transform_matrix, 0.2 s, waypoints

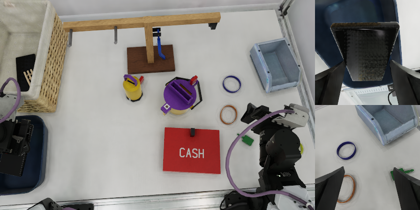R 272 -348 103, 92 -32 -24, -36 -92 -15, 80. L 216 421 113, 21 -5 -98, -26 -96 -1, 74. Camera 68 -4 811, 33 -1 -94, -7 -100 -1
right matrix: 0.169 -0.364 0.916 0.272 -0.225 -0.919 -0.324 -0.348 0.960 -0.151 -0.237 0.103; gripper: 0.080
left matrix: 0.942 -0.263 0.209 0.216 -0.259 -0.965 -0.047 0.421 0.214 -0.010 -0.977 0.113; gripper: 0.074

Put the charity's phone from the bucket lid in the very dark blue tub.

right matrix: 0.168 -0.364 0.916 0.272 -0.224 -0.919 -0.324 -0.348 0.960 -0.151 -0.236 0.103
left matrix: 0.952 -0.256 0.167 0.206 -0.252 -0.967 -0.044 0.430 0.173 -0.001 -0.985 0.116; gripper: 0.033
